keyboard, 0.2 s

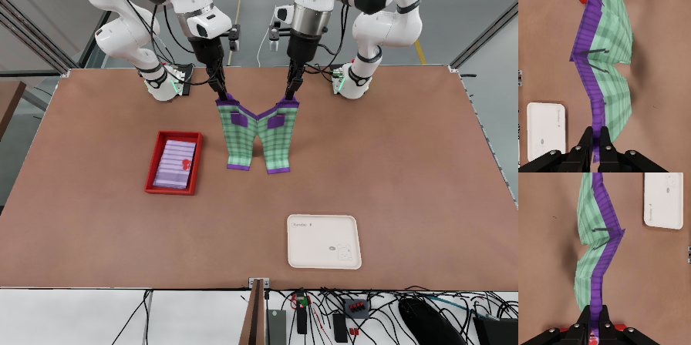R -120 511 440, 14 95 -29, 2 -30 -95, 12. L 87 514 442, -15 95 -29, 2 30 95, 11. Camera 939, -1 94 33, 100 2 0

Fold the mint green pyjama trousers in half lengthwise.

R> f18 w21 x12 L> f18 w20 x11
